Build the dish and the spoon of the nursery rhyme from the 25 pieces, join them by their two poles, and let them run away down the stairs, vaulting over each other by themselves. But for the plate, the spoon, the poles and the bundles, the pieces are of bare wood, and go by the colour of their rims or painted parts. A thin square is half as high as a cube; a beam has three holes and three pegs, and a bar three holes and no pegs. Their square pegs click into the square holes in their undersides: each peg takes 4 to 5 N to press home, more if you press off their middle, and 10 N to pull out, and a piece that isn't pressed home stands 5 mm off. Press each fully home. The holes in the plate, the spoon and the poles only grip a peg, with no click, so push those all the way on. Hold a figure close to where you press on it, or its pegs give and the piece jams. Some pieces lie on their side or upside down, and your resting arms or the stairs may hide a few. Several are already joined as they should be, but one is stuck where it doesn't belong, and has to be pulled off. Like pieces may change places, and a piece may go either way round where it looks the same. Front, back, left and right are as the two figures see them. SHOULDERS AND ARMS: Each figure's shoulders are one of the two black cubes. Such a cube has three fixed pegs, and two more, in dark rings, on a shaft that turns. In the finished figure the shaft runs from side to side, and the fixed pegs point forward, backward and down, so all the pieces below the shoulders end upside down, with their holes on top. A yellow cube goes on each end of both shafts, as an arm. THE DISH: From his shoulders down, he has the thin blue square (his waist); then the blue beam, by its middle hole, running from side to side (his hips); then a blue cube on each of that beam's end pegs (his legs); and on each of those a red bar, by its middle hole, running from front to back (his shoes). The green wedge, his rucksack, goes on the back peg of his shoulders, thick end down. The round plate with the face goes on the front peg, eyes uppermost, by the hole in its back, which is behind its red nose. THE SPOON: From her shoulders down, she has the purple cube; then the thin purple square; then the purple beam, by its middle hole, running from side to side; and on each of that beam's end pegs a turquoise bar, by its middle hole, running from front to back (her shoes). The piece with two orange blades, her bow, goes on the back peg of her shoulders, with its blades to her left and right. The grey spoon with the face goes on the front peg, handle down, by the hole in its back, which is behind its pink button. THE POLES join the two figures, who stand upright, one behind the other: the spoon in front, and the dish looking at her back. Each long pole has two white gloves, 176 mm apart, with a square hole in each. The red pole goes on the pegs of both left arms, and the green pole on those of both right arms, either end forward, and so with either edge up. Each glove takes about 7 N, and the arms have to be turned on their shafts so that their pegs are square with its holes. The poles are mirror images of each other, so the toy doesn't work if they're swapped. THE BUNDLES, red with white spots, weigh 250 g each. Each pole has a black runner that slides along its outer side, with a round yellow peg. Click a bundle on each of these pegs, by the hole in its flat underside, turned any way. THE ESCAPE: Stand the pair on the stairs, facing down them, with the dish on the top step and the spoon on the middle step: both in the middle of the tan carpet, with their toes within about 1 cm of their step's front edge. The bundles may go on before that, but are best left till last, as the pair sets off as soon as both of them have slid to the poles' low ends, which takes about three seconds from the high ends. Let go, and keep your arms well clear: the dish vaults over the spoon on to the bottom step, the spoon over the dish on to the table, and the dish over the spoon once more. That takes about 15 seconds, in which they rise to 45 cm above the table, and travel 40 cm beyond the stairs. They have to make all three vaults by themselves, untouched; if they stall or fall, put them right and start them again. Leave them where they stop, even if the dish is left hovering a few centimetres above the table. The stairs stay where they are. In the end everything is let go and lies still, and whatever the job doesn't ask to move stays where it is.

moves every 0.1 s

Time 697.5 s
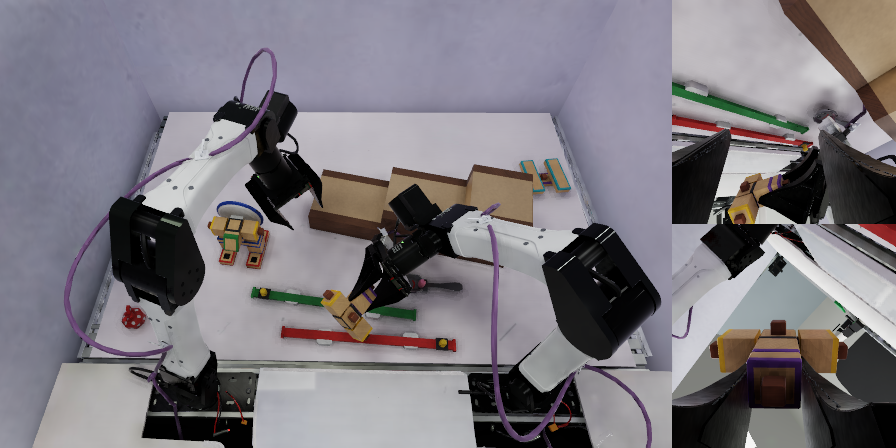C559 R504674312420542457559565453031 L480674360522597507581478555071

L477516555521502515500
R500501502 L479514552519502513500
R501501503 L477515555520502514500
R501501503 L475515557520502515500
R501501502 L477512553519502514500
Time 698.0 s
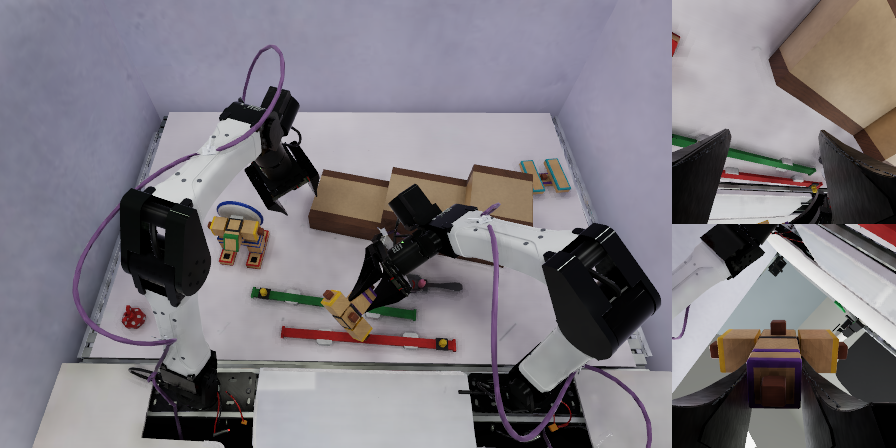C559 R504674312420542457559565453031 L476679373512597521585479548071

L475513556520502515500
L473513558521502516500
L475511553520501515500
L472512555520501516500
L469514555520501517500
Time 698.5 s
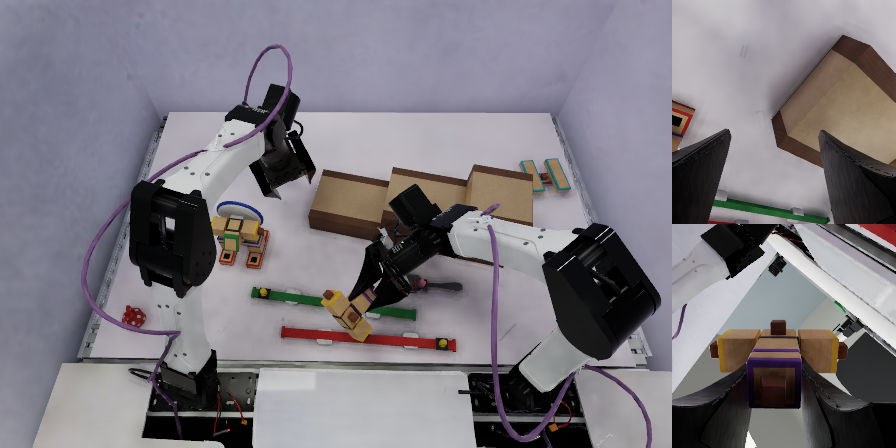C559 R504674312420542457559565453031 L471684386502593537590482540071

L470514550518500516500
L466516551519499517500
L464518550519499518500
L466516545518499517500
L462516546518498517500
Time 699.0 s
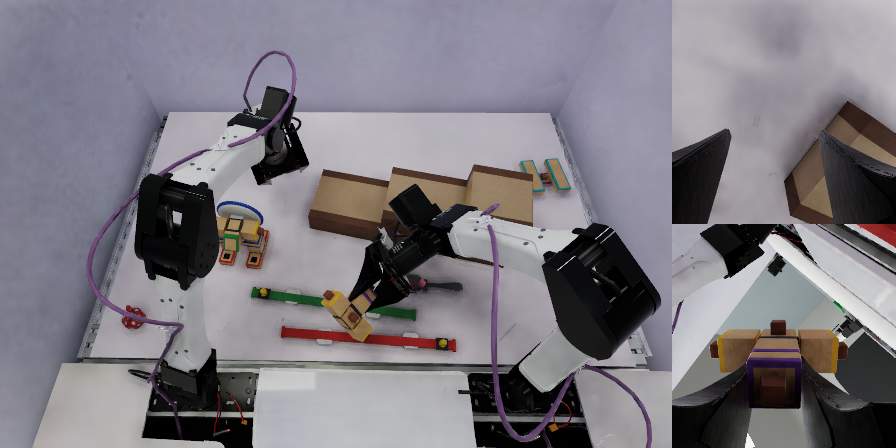C559 R504674312420542457559566453031 L464689399492585552593488534071

L459514547519497517500
L461511544518496516500
L457510543519495516500
L458509540519495516500
L459507538518495515500
